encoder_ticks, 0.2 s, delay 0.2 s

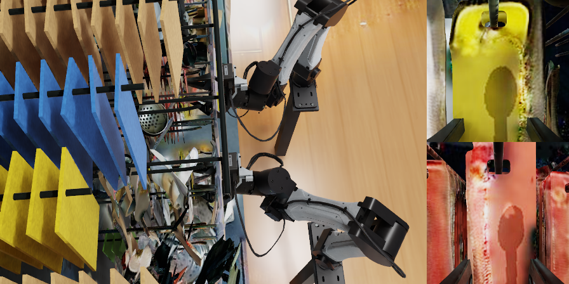R joints 47 86 43 74 43 -22, 349 -73 782, 93 0 37, 0 -100 1, 43. L joints -33 73 34 64 -30 14, 355 146 780, 93 -1 37, -1 -100 0, 43. Camera 327 534 1895, -2 -39 -92, -100 6 0
2585,3025,2533,2885,2533,1797,43,1667,2884,2436,2780,1702,2204,43

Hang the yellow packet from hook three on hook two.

2585,3025,2533,2885,2533,1797,62,1668,2884,2440,2774,1702,2203,62
